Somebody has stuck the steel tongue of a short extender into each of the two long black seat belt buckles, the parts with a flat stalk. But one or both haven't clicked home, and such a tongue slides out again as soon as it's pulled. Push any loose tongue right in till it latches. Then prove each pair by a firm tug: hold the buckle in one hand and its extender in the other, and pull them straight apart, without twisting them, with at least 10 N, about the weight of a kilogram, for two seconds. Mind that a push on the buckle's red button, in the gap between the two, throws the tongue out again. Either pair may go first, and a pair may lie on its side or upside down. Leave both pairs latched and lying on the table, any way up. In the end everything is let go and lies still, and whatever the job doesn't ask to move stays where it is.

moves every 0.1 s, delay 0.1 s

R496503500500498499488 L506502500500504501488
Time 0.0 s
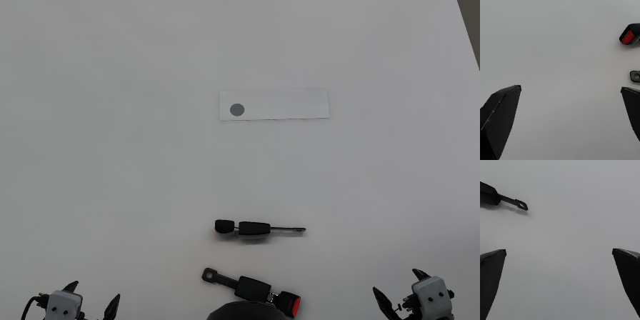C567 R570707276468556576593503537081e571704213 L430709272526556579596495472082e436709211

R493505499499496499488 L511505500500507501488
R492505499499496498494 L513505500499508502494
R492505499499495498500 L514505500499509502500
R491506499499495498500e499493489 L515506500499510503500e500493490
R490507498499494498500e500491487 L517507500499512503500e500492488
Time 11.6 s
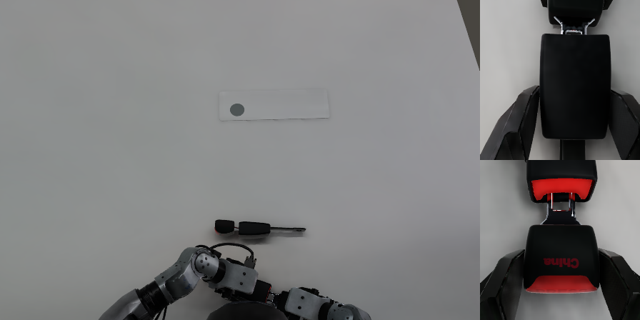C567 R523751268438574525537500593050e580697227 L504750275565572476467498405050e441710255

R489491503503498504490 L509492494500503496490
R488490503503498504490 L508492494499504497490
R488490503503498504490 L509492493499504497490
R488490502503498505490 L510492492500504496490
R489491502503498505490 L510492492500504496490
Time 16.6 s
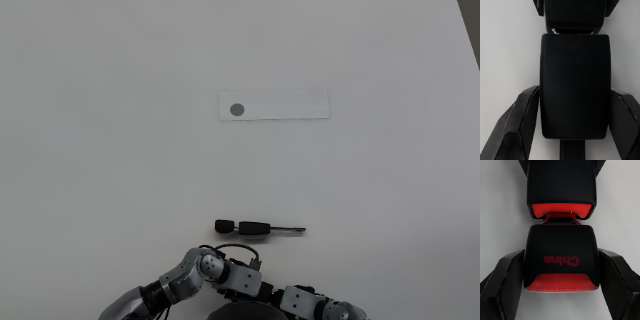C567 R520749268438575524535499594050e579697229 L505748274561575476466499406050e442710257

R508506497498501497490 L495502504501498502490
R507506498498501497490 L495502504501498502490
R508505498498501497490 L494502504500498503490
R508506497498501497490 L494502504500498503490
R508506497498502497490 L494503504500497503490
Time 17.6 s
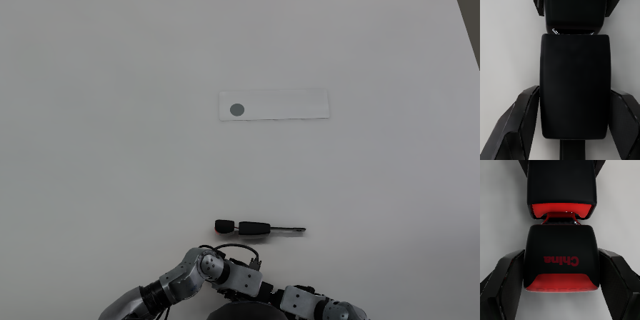C567 R520749268438575524536499593050e579697229 L505748274561575477466499406050e442710257

R508506497498501497490 L494502504500498502490
R508506498498501496490 L495502504500498502490
R508505498498501496490 L495502504501498502490
R508506497498501496490 L494502504501498502490
R508506497498501497490 L494502505500498502490
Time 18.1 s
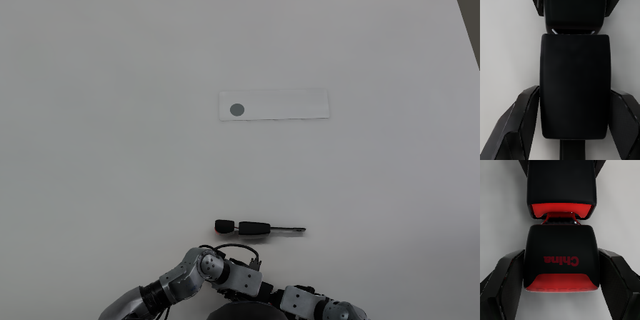C567 R520749268438575524535499594050e579697229 L505748274561575476465499406050e442710257

R508506498498501497490 L494503505500498502490
R507505498498501497490 L494503504500498502490
R508505498498501496490 L495502504501498502490
R508506498498501496490 L495502504501498502490
R508506497498501496490 L494502504500497503490
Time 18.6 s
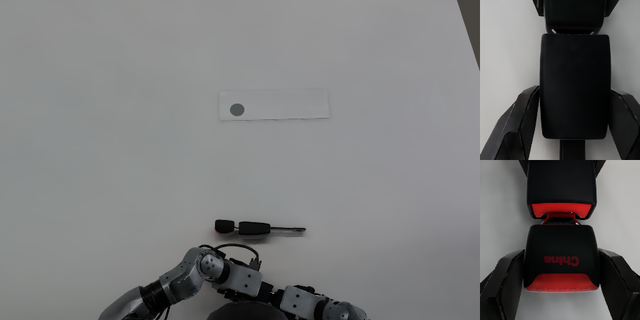C567 R520749268438575524535499593050e579697229 L505748274561575476465499406050e442710257

R508506497498501497490 L494503504500497503490
R508506497498501497490 L494503505500497502490
R508505498498501497490 L494503505501498502490
R508505498498501496490 L495502505501498502490
R505506499498501497490 L497503502
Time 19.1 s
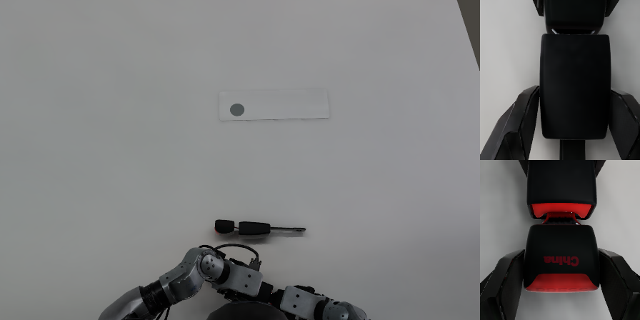C567 R520749268438575524535499594050e579698229 L505748274561575476465499406050e442710257

R503506499499501498490 L499504501500499501490
R501506498499500499490 L501504499
R499505499 L504504497500501499490
R499506499 L503504497
R500507499 L502505498
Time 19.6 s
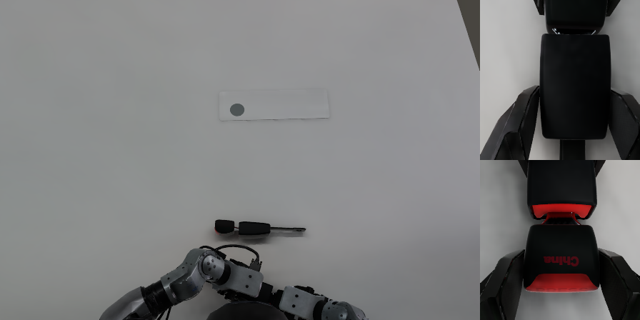C567 R520750268439576524536499593050e579698230 L505750274560576477466498406050e442710257

R501505500 L502503499
R501503500 L502502499
R500502499500500500520 L502502498499500500522
R500502500500500500520 L502501498499500500522
R500501500500500501516 L502501498499500500517
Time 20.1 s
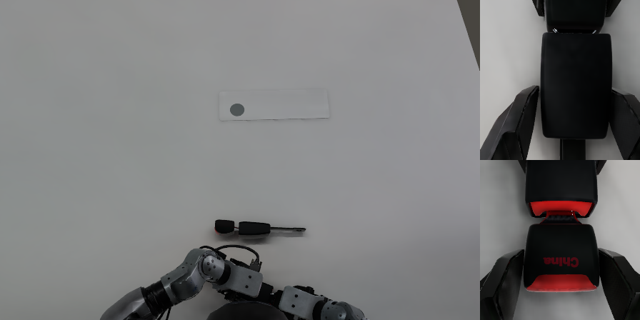C567 R521752268440577523536500593060e579699230 L505751275560576477466499406060e442710256

R497498500 L503499496
R497498501 L503499497
R499499501 L502499498
L501499498
R499493501 L500494499
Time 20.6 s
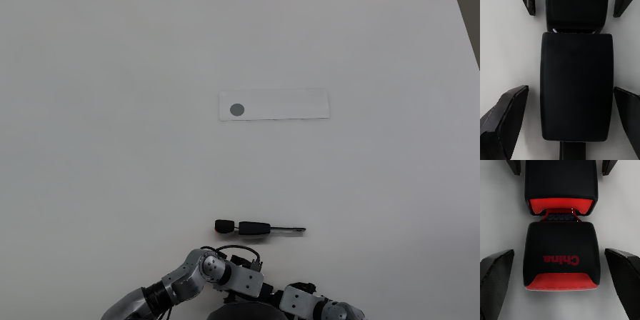C567 R521752268440576524536500593069e579699229 L505751274560576477466498406069e442710257

R500488501 L500489499
R499488499 L500489500
R499487498 L500487501
R499486498 L499486501
R500483498 L499483501
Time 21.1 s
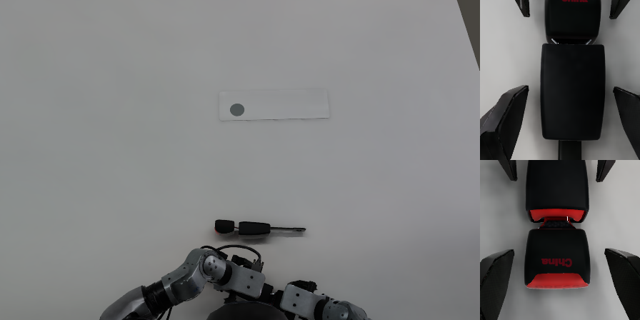C567 R521747269440576525536498593069e579697230 L506747274560576476465498406069e442710257

R500485498 L499485501
R499485501 L499485503
R497485503 L498485504
R497485504 L497484505
R498488502 L497486504
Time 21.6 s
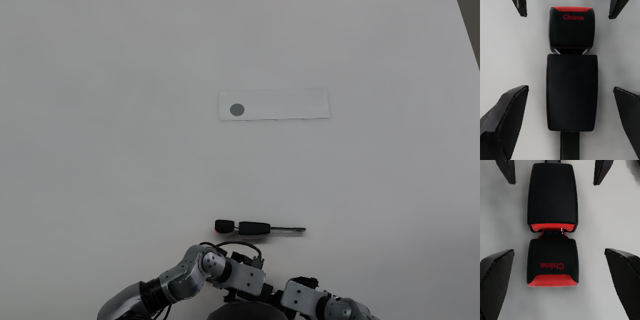C567 R520740270440576525536498593069e580696232 L506741274560576476465498406069e442708259

R497493506499499500484e501496513 L496490508500498500485
R495496511499498500484e500498517 L495493511500497500485
R495499512499498501491 L493494515500497500491
R496501509498499501500 L493495514
R496502510498498500500 L494496515500497500500
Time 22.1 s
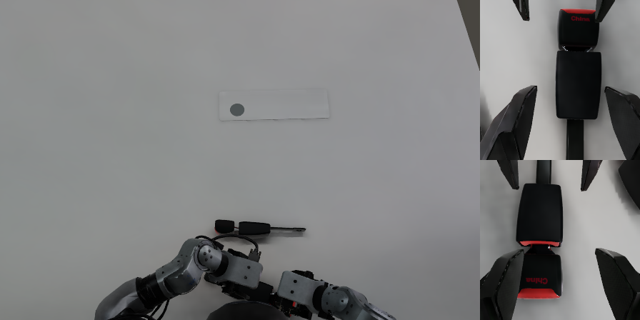C567 R518737275439575524534497594054e580695238 L504738278561576477467498406055e441706260

R495501513498497500500 L493498516500496500500
R496503514498497500500 L493499517500495500500
R497503512 L493498515500496500500
R497502513500498500500 L493498516501496500500
R496500515500497501500 L493498517501496500500
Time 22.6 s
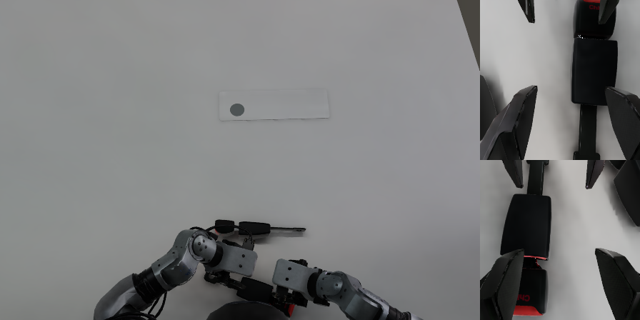C567 R516737280437575520530499595053e577697244 L502738283562576480471498404055e441705261

R495500517500496501500 L492498518501495500500
R496500515500497501500 L493498516500496500500
R496501515500497500500 L493497516500496500500
R496500516500497500500 L493497517501496500500
R495499518501497500500 L493497517501496499500
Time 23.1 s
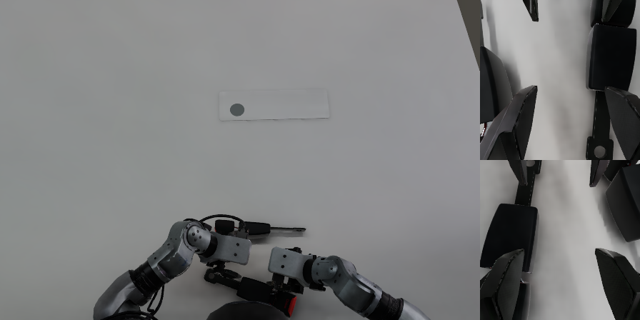C567 R513738285435574516524500597053e575697250 L499738289562577483476498403055e441704262

R496500515501498500500 L494498515501496499500
R496500516501498501500 L493497516500496500500
R495499517501497501500 L493497517500496500500
R495498519501497501500 L493497518501496500500
R496498517501497500500 L495497515501496499500
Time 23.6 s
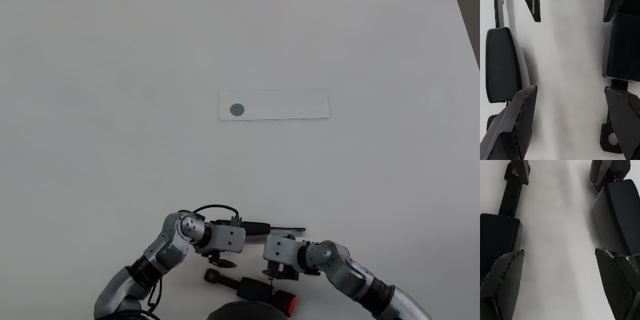C567 R511738291434574513520500598053e571698255 L496738294562577485480497402055e441703263

R496498517501497500500 L494497516501496499500
R496498517501497501500 L494497516501496500500
R495498517501497501500 L494497516501496500500
R496497516 L495497515501497500500
R497496513 L496497512e499492505
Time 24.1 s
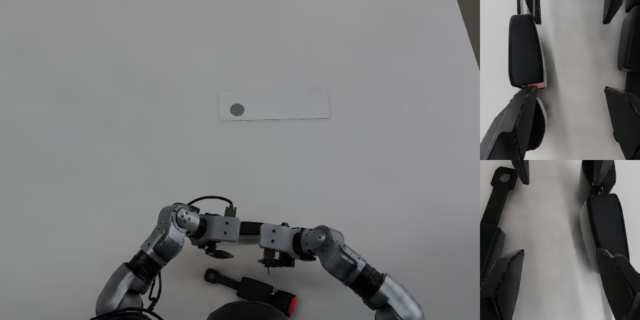C567 R508739297433574509514501599053e568698260 L494738299563576488485497401055e442702265

R498497512501499501500 L495497512501497500500e499492505
R497496512502498501500 L496498509
R496496513502498501500 L496499509500497499500
R496495512 L496498509
R497495512501498501500 L497497509500498499500
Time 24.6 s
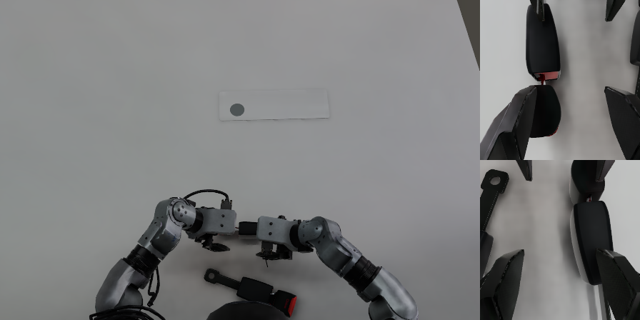C567 R507739301432573508512501599053e565698263 L492738303563577490488498401055e443700266

R497495511 L498496509
R497495511 L498497508501498500500
R497495510502499501500 L498497507
R497495508 L498497506
R498495508 L498497507501498500500
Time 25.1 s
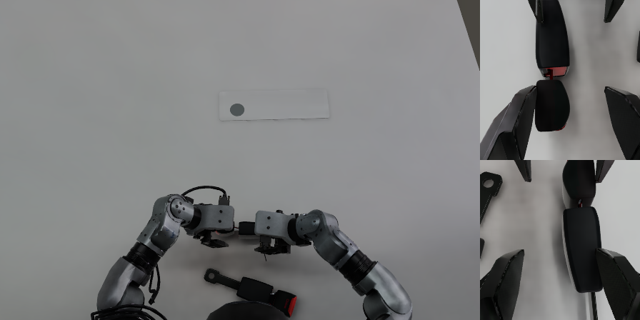C567 R506739303432573506510501599053e563697265 L491738305563577492489498401055e443700267

R497494508 L498497506
R497494509502499501500 L498497507
R497494509 L498497507
R497494509502498500500 L498497507501498500500e499493504
R497494509 L497497507e499493503
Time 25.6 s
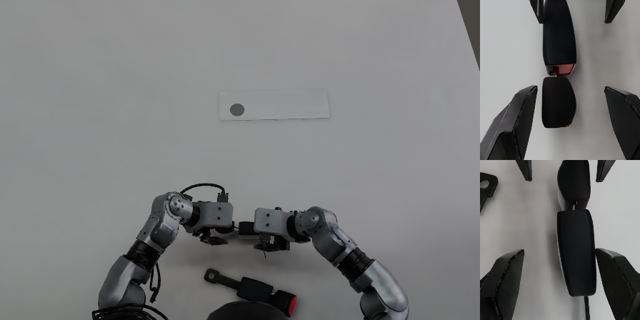C567 R506739305432573505509501600053e562697266 L490738307563577493491498400055e444699267

R497495508 L498497505
R497495508 L497498506
R497494509502499501500 L498497507500498499500
R496494509 L498497507
R497494508 L499497505
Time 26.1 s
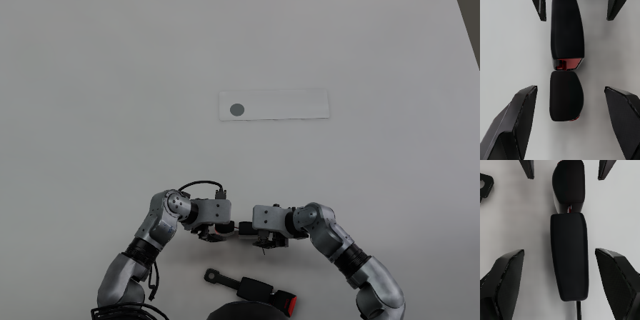C567 R505739307432573504507500600053e560697267 L489738309563577494493498400055e444698268

R498494506 L500496503
R498493505 L500496502
R497493505 L500496502
R498493505 L500496502
R498493505 L500496502
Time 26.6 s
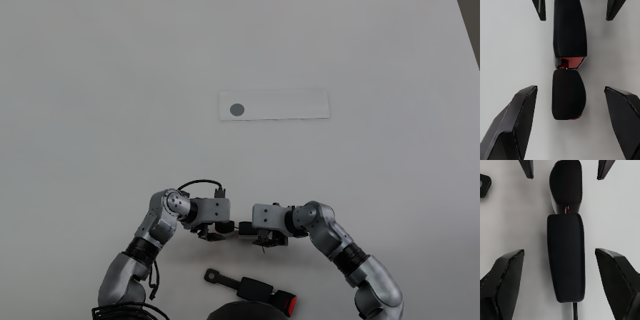C567 R505739307432573504507500600053e559697267 L489738309563577494493498400055e444698268

R498495503 L500497502
R499496502 L500498502
R499498502
hold
hold
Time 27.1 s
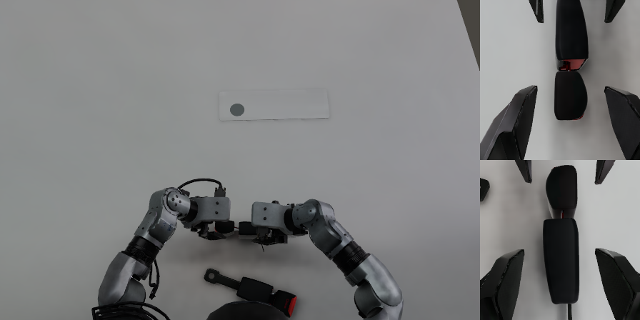C567 R504738308432573505507499600053e559696268 L489737310564577494493498400055e444698269

hold
hold
R501504500 L500504499
R502507501 L500508499
R501507500 L500508499
R502509499499501500500 L500510499
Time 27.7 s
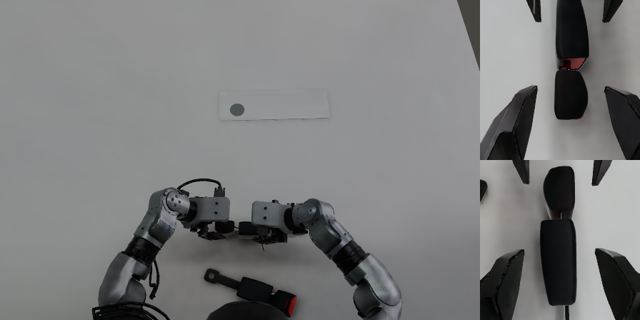C567 R504739309431572506507499600053e559697268 L489738310564576494493498400055e444698269

R502511498 L500511499
R502512498 L500513498
R501512499 L499513498
R501510499 L499511498
R501509499 L499510498
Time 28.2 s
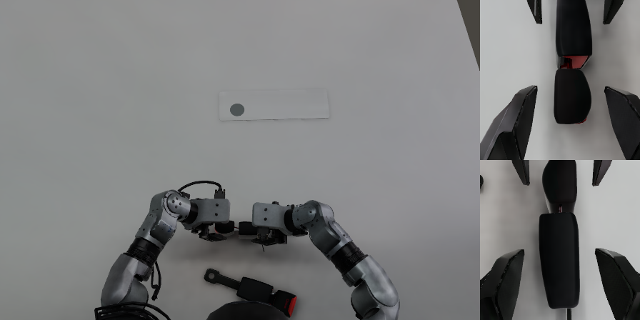C567 R504742308431572505507500600053e558698267 L490741310565576494494498400055e445699268

R502509498 L499510498
R501509498 L499510498
R501509498 L499510498
R501509498 L499510498
R502509497 L499510498
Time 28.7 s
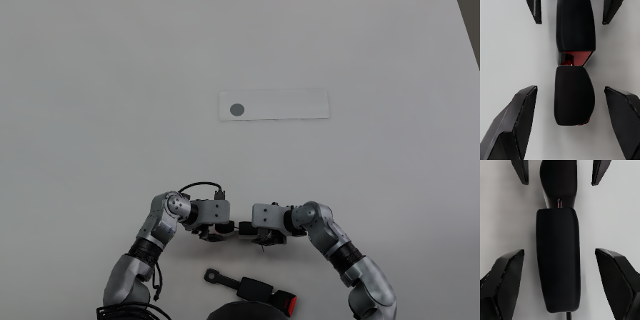C567 R504744309431572505507500600053e557699267 L489743310565576495494498400055e446700268

R501508497 L499509498
R501507497 L499509498
R501507497 L499509497
R501508498 L499509497
R501508498 L500509497
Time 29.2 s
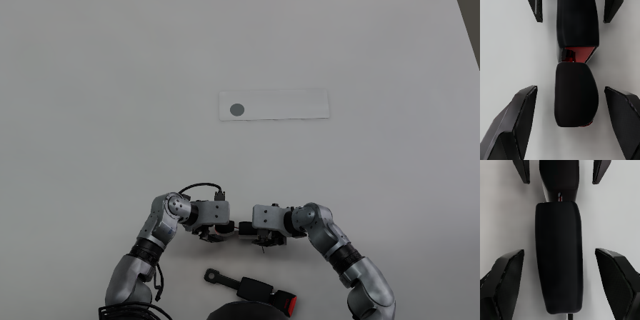C567 R504746309431572505507499600053e557700267 L489745310565576495494498400055e447701268

R501508497 L500509498
R501508497 L499510497
R500508497 L499509497
R501507497 L499508497
R501506497 L500507498
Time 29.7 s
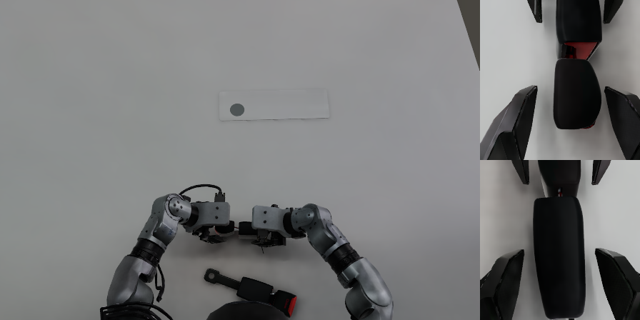C567 R504748309431572505507499600053e556700267 L489747310565576495494498400055e447701268

R501505497 L500506497
R501504498499501499460 L499505497500501502460
R501504497499501499460 L499504497500501502460
R501504497499500499461 L499505497500501502461
R501503498499500499469 L498504497499501501470
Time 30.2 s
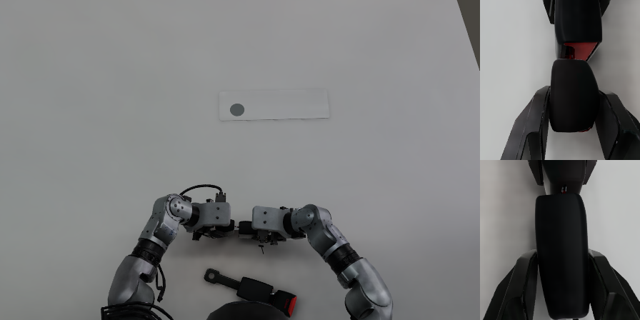C567 R504748309431572506508499600031e556700267 L490747310565576495494499400031e447702268

R501503498499500499469 L499504498499500501470
R501503498499500500469 L499504498499500501470
R501503498 L499504498
R500503498 L499503498
R501503498 L499503498
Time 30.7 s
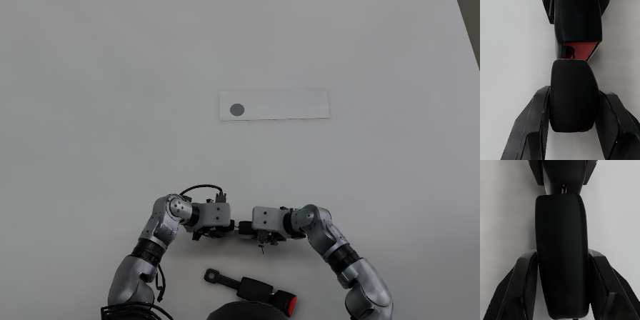C567 R504748309431572506507499600031e556700267 L490747310565576495493500400031e447702268

R501503498 L499503498
R501503498 L499503498
R501503498 L499502498
R501503498 L499502498
R501503498 L500502498
R501503498 L500502498
R501503498 L500502499
R501503498 L499502499
R501503498 L499502499
R501503498 L500502498
R503500499499501498490 L498499499
R505497499499501497490 L496496499499499501490
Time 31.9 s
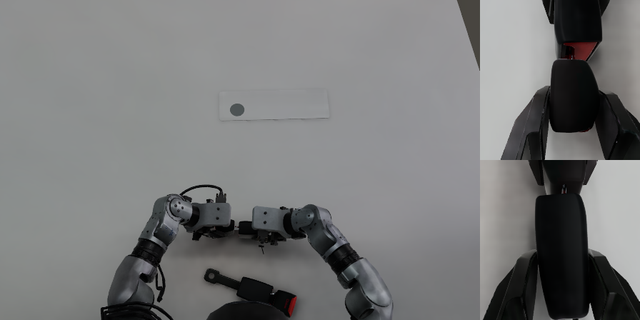C567 R504748309431572506507499600031e556700267 L490747310565576495493500400031e447702268

R506497499498502496490 L495495500
R507497501499502496490 L494495501499498501490
R509496503500502497490 L492495502
R509496504500502498490 L493495503
R510497505500503497490 L491496505
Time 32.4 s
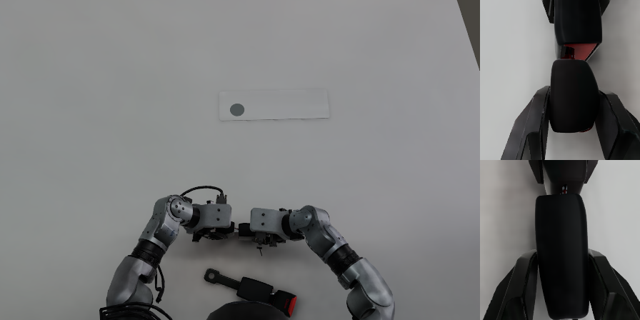C567 R504748307433574505507500600031e556700267 L490747309564577494493498400031e447702268

R512498507500504497490 L490496506501497501490
R512498507501503496490 L489496506501497501490
R513498507501503496490 L489496507501496502490
R515499508501504495490 L487497507501496502490
R516500508501504495490 L485498508501495502490
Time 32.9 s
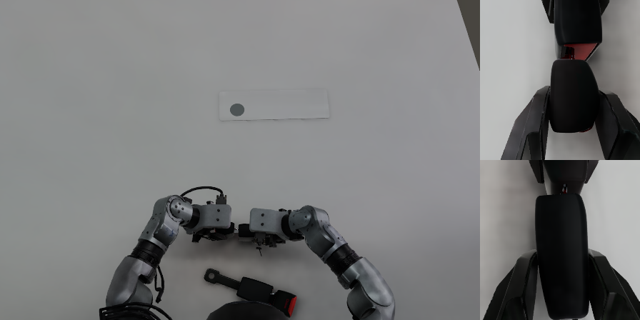C567 R504748307434575504507501600031e557700267 L490747308564577493492497400031e447702268

R516500508501504495490 L486497508501496502490
R515499508501504496490 L487497508501496502490
R515499508501504496490 L487497508501496502490
R516499508501504496490 L487497508501496502490
R516500508501504496490 L487497508501496502490
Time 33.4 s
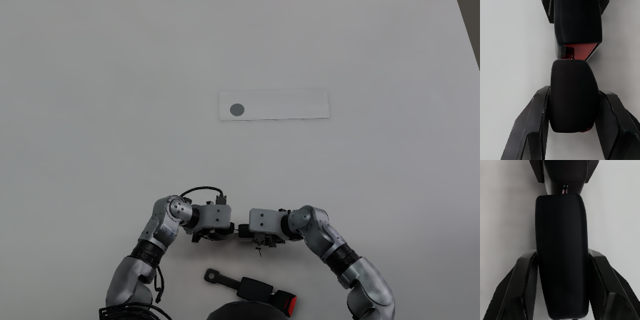C567 R504748307434575504507501600031e556700267 L489747308564576493492498400031e447702268

R516500508501504496490 L487497508501496502490
R516500508501504496490 L487497508501495502490
R516499508501504496490 L487497508501495503490
R516499508501504496490 L487497508501495503490
R516500508501504496490 L487497508501496502490
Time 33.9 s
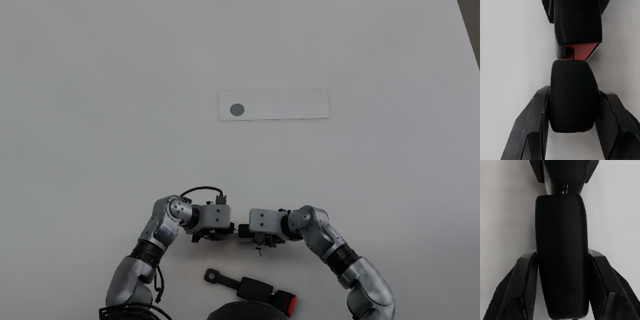C567 R504748307434575504507501600031e556700267 L489747308564576493492497400031e447702268

R516499508501504496490 L487497508502496502490
R516500508501504496490 L487497508502496502490
R516500508501504496490 L487497508501496502490
R516500509501504496490 L487497508501496502490
R515500508501504496490 L487497508501496502490
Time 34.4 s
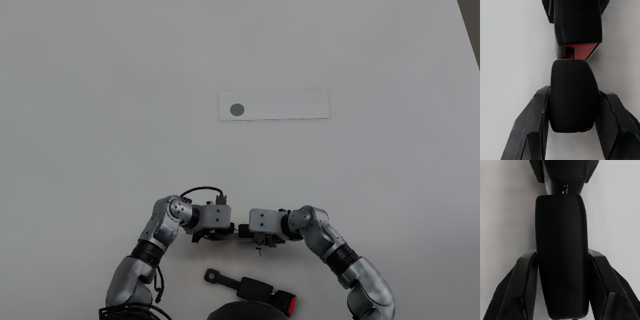C567 R504748307434575504507501600031e557700267 L489747308564576493492498400031e447702268

R515499508501504496490 L487497508501495503490
R515499508501504496490 L487497508501495503490
R515500508501504496490 L487497508501495502490
R515499509501504496490 L487497508501496502490
R515499509501504496490 L487497508502496502490
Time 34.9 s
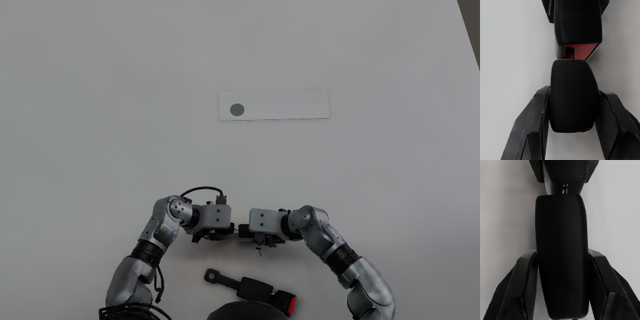C567 R504748307435576504507501600031e556700267 L490747308564576493492497400031e447702268

R515499508501504496490 L487497508501496502490
R515499508501504497490 L487497508501496502490
R515499508501504497490 L487497508501496502490
R515499508501504496490 L487497508501496502490
R515499508501504496490 L487497508501496503490
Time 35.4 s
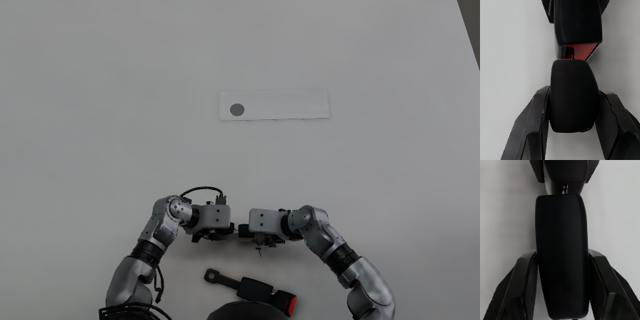C567 R504748307435576504507501600031e556699267 L489747308564576493492498400031e447702268

R515499508501504496490 L487497508501496503490
R516500509501505496490 L487497508501496503490
R516500509501505496490 L487497508501496502490
R516500508501504496490 L487497508501496502490
R516500508500504496490 L487497508501496502490
R515499508501504496490 L487497508501495503490
R515499508501504496490 L487497508501495503490
R515499508501504497490 L487497508501495503490
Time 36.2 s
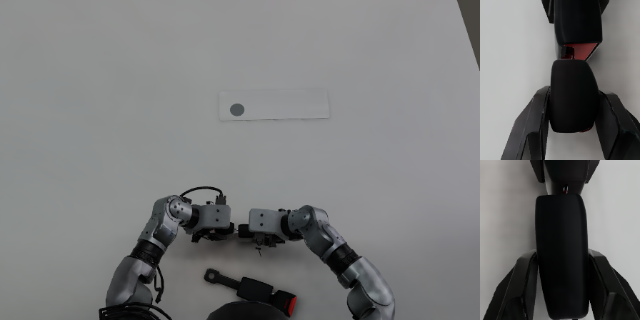C567 R504748307435576504507501600031e556699267 L489747308564576493492497400031e447702268

R516500508501505496490 L487497508502496502490
R515499508501504497490 L487497508502496502490
R511500508501503497490 L491498507502497501490
R507500507501502499490 L495498506502498500490
R503499506502501500490 L499498505502499499490
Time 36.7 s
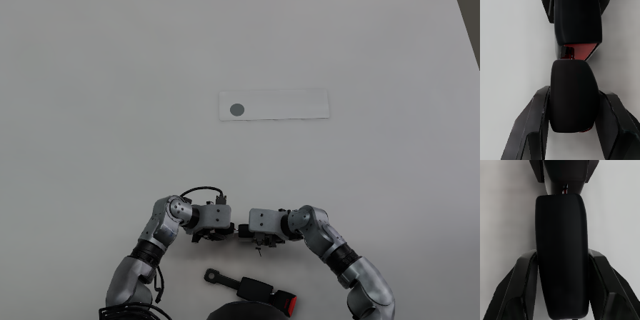C567 R504748307435576504507501600031e556699267 L489747308564576493492497400031e447702268

R499499505 L502499504502500499490
R500501504 L502501504
R502504504 L501503503
R502503504 L501503503
R502503504 L501502502
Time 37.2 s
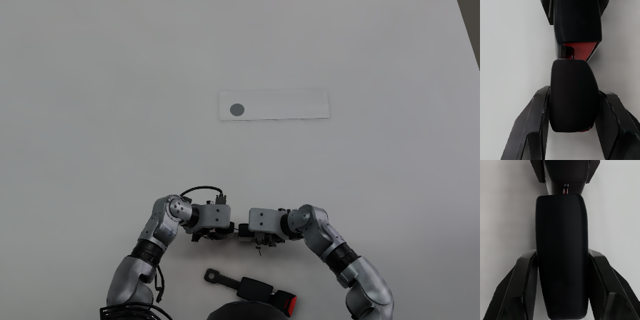C567 R504748307434575504506501600031e556700268 L490747309565576493491499400031e447702268

R501502503501501500523 L501502502500498500524
R501502503501501500523 L501502502500498500524
R501501502501501500518 L501500502500499499519
R498497502 L503492506503500497500
R498497502 L503492506503500498500
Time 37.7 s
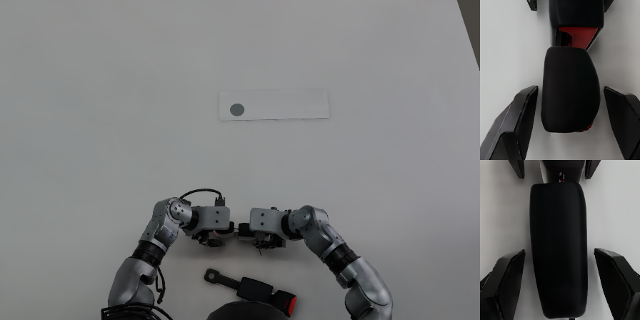C567 R505750308435576505508500600052e556700267 L489750308563577493493496400053e447702268

R499497501 L503494504
R499498501 L502496503
R501493501 L498492502
R505488500 L496487501
R505484500 L496484500
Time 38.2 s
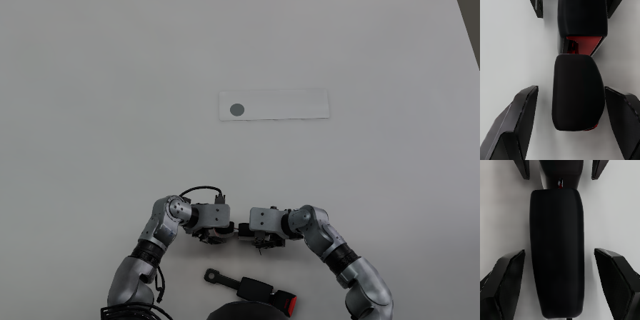C567 R505748308435576506508499600052e556700267 L489748309564577495494499400053e447702268

R505482500 L496483499
R503483499 L496484500
R504483500 L496484500
R504482500 L496484500
R505482500 L495484499
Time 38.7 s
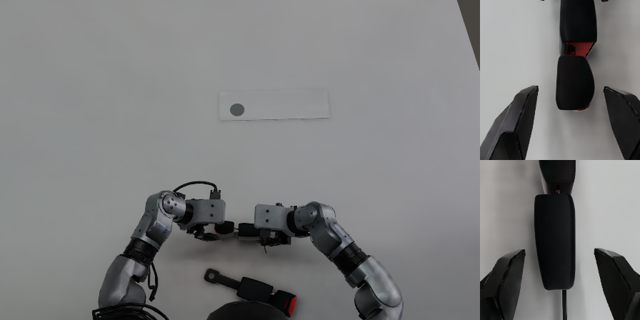C567 R508741308436576507508498600052e560697267 L486740310564577495494499400053e443698268

R504482499 L495484499
R504483500 L496484500
R504482500 L496484500
R505482500 L495484500
R505482500 L495484500
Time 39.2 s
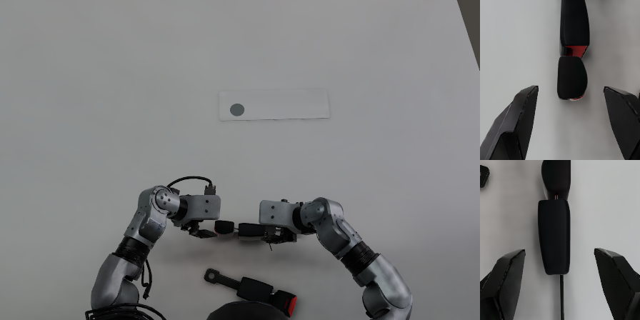C567 R510735308436576506508498600052e562694267 L484734310564577495493499400053e441696268

R505482500 L495484500
R505482500 L495484500
R503488500 L497490499e495490500
R501493501 L499495499e497493500
R500497501 L500501498
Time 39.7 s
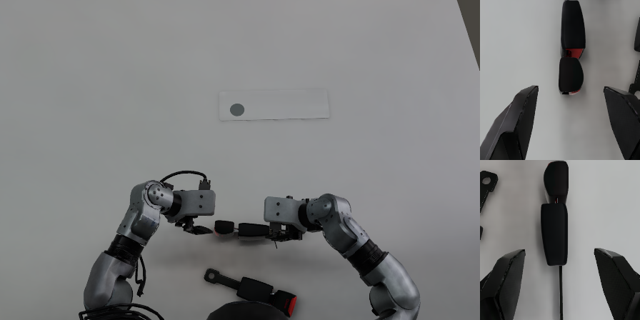C567 R512729308435576506508499600052e565691267 L482728310564576495493499400053e440692268

R501497501 L500502498
R501497501
R501497502
R500498501
hold
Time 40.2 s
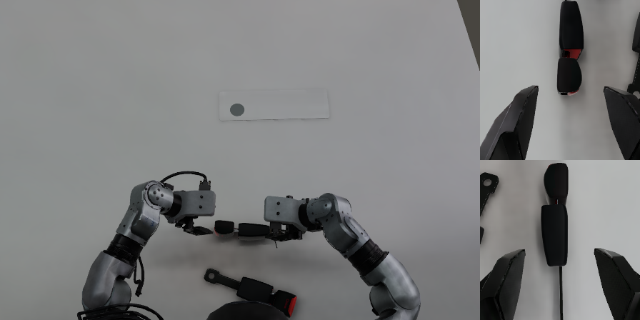C567 R512729308435576506508499600052e565691267 L483728310564576495493499400053e439692268

hold
hold
hold
hold
hold
